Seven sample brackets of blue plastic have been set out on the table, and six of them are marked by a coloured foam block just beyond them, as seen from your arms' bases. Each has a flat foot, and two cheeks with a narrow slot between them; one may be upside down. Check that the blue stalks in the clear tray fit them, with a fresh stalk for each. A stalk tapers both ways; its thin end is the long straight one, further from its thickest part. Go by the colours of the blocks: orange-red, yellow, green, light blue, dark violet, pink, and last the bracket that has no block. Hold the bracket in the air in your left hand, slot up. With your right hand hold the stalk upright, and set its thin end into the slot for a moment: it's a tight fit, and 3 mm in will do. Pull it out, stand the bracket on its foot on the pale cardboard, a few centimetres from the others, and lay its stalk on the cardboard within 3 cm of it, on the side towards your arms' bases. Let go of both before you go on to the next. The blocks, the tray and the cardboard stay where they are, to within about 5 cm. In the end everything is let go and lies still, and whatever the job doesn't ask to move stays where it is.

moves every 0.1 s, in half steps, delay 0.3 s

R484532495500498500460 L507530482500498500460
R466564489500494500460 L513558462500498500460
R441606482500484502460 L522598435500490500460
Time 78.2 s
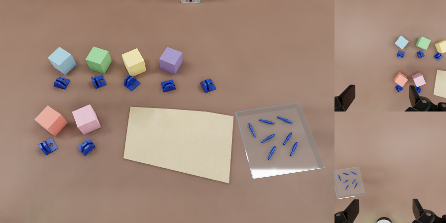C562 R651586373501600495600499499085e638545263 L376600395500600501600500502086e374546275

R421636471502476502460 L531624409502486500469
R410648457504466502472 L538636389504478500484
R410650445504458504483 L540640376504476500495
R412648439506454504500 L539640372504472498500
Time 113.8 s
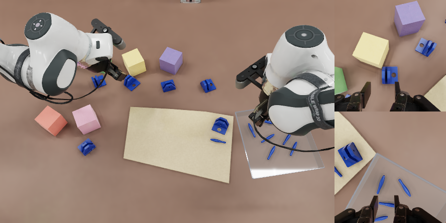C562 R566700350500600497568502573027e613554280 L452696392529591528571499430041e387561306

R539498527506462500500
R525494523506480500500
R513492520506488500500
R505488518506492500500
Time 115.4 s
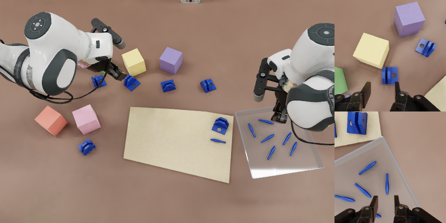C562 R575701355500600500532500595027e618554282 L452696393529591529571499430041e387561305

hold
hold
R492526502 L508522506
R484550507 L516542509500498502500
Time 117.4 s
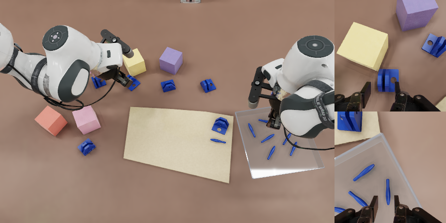C562 R574711355500600499533501594027e614559289 L455710394528592528573498432041e393570313

R490528510 L508516508
R490526510 L508516508
R490524510 L508516506
R490524510 L508516504
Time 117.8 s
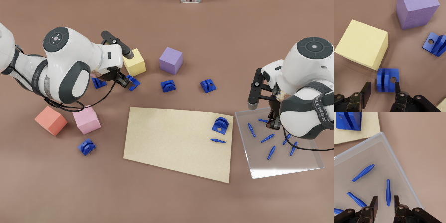C562 R574712354500600499533501594027e614560290 L455711394528592528573498432041e393571314

R492522510 L506512504
R496518508 L504506504
R500510508
R502504504 L498496502
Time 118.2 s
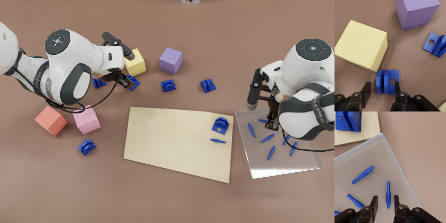C562 R573714355500600500533500594027e613560290 L456713395528591529573499431041e394572315

R502504500 L498496500
R504504498 L498496496
R504504498 L498496496
R504504498 L498496496
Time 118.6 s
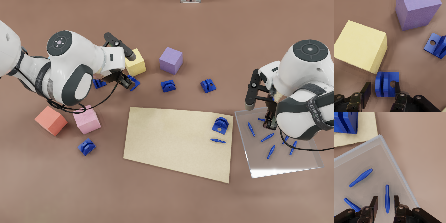C562 R572715356500600500533500594027e612561291 L456713396528591529573500431041e395573316

R504504498 L498496496
R504504498 L498496496
R504504498 L498496496
R504504498 L498496496
R504504498 L498496496
R504504498 L498498496
R504504498 L498498496
R504504498 L498498496
R504504498 L498498496
R504504498 L498498496
R504504498 L498500494
R504504498 L498500494
R504504498 L498502494
R504504498 L498500496
R504504498
R504504498498498500472 L500500500500498500460
R504504498498498500472 L500500500500498500460
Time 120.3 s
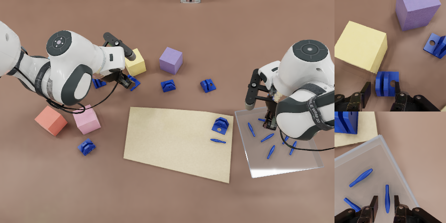C562 R572715356500600500533500594027e612561291 L456713395528591529573500431041e395572315

R504504498498498500473 L500500500500500500460
R502506492498498500487 L500500500500500502475
R502506490496498500492 L500500500500500502482
R502506490496498500492 L500500500500500502482
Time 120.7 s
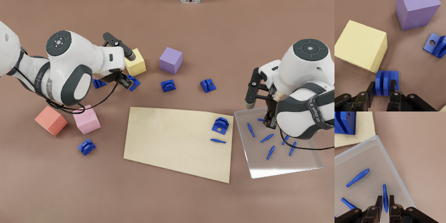C562 R572715357500600501533499594007e612561291 L456713395528591529573499432019e395572315

R502506490496498500492 L500500500500500500482
R502506490
R502506490
R502506490
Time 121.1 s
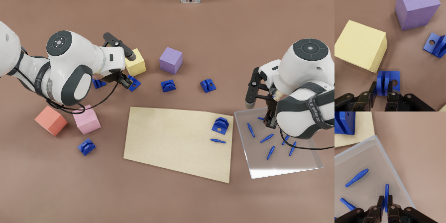C562 R572715357500600501533499594007e612561291 L456713395528591529573500432019e395572315

R502506490
R502478490 L498488502
R502450490 L498476502
R502404490496514500492 L498452500
R502360490498532500492 L498432500
R499320486490558512492 L500412494
R497298478481578525492 L504398488500502498490
R473308477467590539492 L515400471500510498490
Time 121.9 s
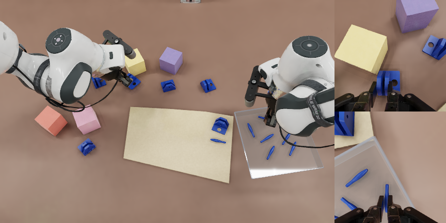C562 R572710358501600500538500592007e614559288 L456708396528591530573500432019e394569312

R455328484456596550492 L526408455500516496490
R426370493444596552492 L542432436500524496490
R402406502436594552492 L551454426502530494490
R384436508426590549492 L557476422504532492490
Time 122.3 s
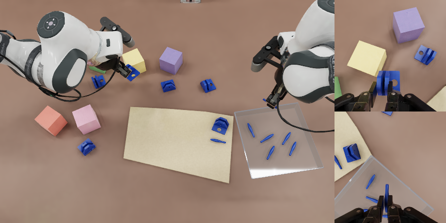C562 R568685358484598490573519566007e620552279 L459693394529591529571500430019e391562305

R374452515418586547492 L561488422504534492490
R369460521408580543492 L563490426506534490490
R367460527401574542492 L566486432508532490490
R363452533395566540492 L564484440510528488490
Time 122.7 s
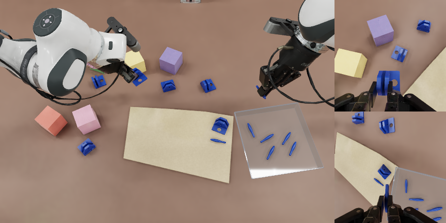C562 R554673358452584475585552512007e622553282 L467688381535591524559499419019e387558300

R359444535391560540492 L562484446510524488490
R351436537387550536492 L554484456508520490490
R347430540385542536492 L549486464508514490490
R343426538389532534492 L543486476506510492490
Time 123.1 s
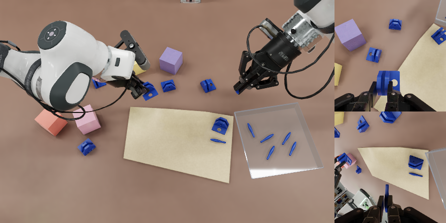C562 R536671360427557462568554451007e619563295 L476687369541589520546499411019e386557299

R341426540393524534492 L537486483506506492490
R353436529415514529492 L534486489506502492490
R365444521433508526492 L534484491506502492490
R388454512461504523492 L528482497506500494490
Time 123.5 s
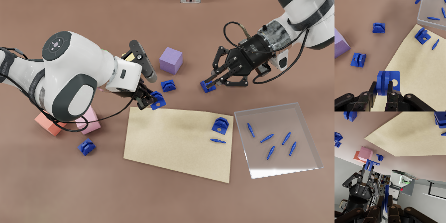C562 R514668363414523455549520415007e615578309 L481687362543589518540499408019e387557299

R406460505481504519492 L522480503504498494490
R426460503493504516492 L518474509504498494490
R440456502497504514492 L514470513504496494490
R452454506498506512492 L514464513504496494490
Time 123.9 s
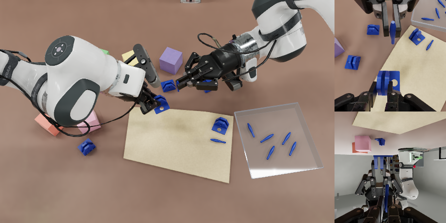C562 R497669363412506454546498411007e610591316 L484687359544588517538499408019e387556298

R460452509500506512492 L514462513504496494490
R470450513500506512492 L514460513504496494490
R479448517500506512492 L513462514502496496490
R483448519500506512492 L511466514
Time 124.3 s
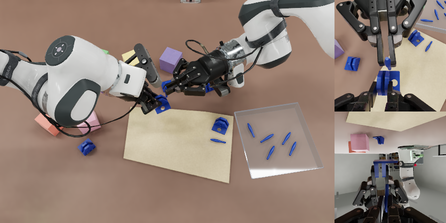C562 R491671360412505453547497412007e607595316 L485685359544588518538500408019e388556297

R485448519498506512492 L508468512
R485450517498506512492 L510470512
R485450517498506512492 L512472512502498494490
R488456512500504510492 L512476512
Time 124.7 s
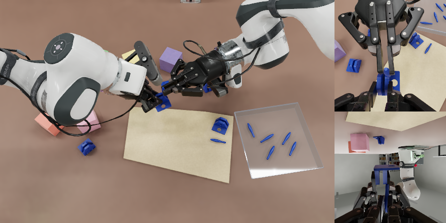C562 R490671360412505453547498412007e606595316 L485683359544588519538500408019e387555296

R494468508500502508492 L510480512
R502478506 L508482512
R506488502 L508482512
R506494498 L508484512
